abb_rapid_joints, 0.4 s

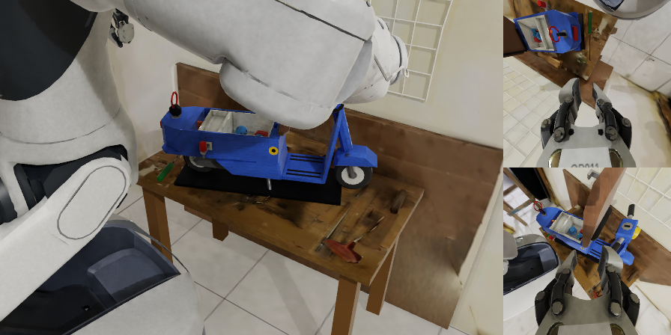R joints -48 -10 23 -105 -30 -37 7, 406 -205 325, 36 80 -49, 91 -42 -2, 39. L joints 1 6 29 -125 130 -35 32, 271 298 312, 15 -41 -90, -55 72 -42, 20. Camera -219 -780 684, 54 64 -55, 76 -65 0
T_ROB_R: MoveAbsJ [-48.3,-9.7,22.7,-104.6,-29.7,-36.5,7.4], vmax, fine, tool0;
T_ROB_R: g_MoveTo 39.1;
T_ROB_L: MoveAbsJ [0.5,6.4,29.1,-125.4,130.4,-34.9,32.2], vmax, fine, tool0;
T_ROB_L: g_MoveTo 20.3;

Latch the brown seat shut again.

T_ROB_R: MoveAbsJ [-43.0,-20.3,24.5,-94.4,-29.1,-42.0,12.8], vmax, fine, tool0;
T_ROB_R: g_MoveTo 40.5;
T_ROB_L: g_MoveTo 20.2;
